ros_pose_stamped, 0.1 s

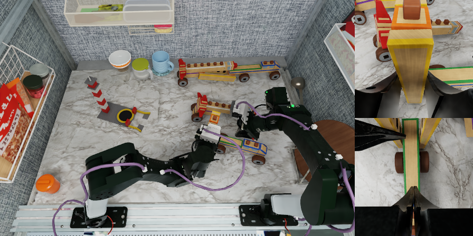R 270 -212 130, 23 67 -70, 94 -33 -1, 0. L 281 -111 122, 93 -36 -10, -36 -93 -2, 32. Camera -117 3 859, 54 1 -84, -1 -100 -2
right_pose: {position: {x: 0.2699, y: -0.2116, z: 0.1297}, orientation: {x: -0.753, y: -0.532, z: -0.314, w: 0.226}}
right_gripper: {position: 0.0000}
left_pose: {position: {x: 0.2807, y: -0.1106, z: 0.1219}, orientation: {x: 0.728, y: -0.143, z: 0.661, w: 0.115}}
left_gripper: {position: 0.0316}

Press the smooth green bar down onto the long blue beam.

right_pose: {position: {x: 0.2699, y: -0.2117, z: 0.1297}, orientation: {x: -0.754, y: -0.532, z: -0.313, w: 0.226}}
left_pose: {position: {x: 0.2834, y: -0.1106, z: 0.1326}, orientation: {x: 0.721, y: -0.124, z: 0.670, w: 0.125}}
left_gripper: {position: 0.0000}
